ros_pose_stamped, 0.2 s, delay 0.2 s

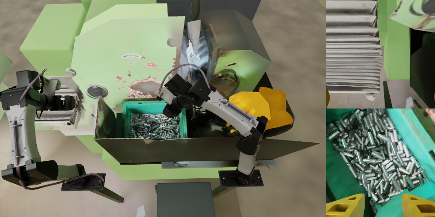R 260 -39 260, 25 41 -88, 86 -51 1, 32. L 274 444 304, 48 0 -88, 1 -100 1, 94. Camera -186 -12 973, 54 0 -84, -2 -100 -1
right_pose: {position: {x: 0.2603, y: -0.0391, z: 0.2602}, orientation: {x: -0.841, y: -0.480, z: -0.219, w: 0.120}}
right_gripper: {position: 0.0323}
left_pose: {position: {x: 0.2739, y: 0.4443, z: 0.3039}, orientation: {x: 0.969, y: 0.004, z: 0.246, w: 0.003}}
left_gripper: {position: 0.0940}

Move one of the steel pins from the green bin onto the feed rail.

right_pose: {position: {x: 0.2765, y: -0.0316, z: 0.1959}, orientation: {x: -0.790, y: -0.584, z: -0.155, w: 0.104}}
right_gripper: {position: 0.0324}
